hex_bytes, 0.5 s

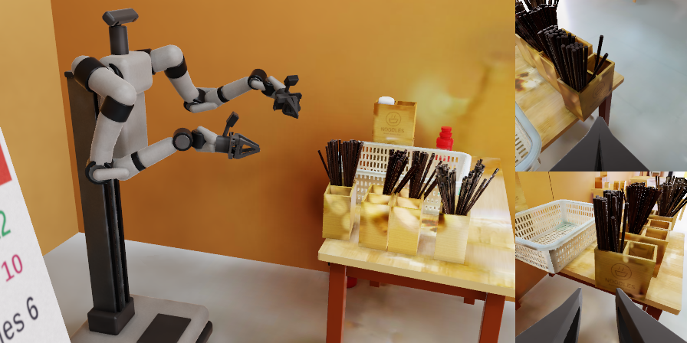R -5 557 1751, 98 15 9, 9 1 -100, 28. L 138 491 1927, 36 39 -85, -92 0 -39, 0. Base. Camera 826, 0 34 94, 100 0 0

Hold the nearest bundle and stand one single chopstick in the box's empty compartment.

800800800800800800AED800800800800800800FFF92E7D2823
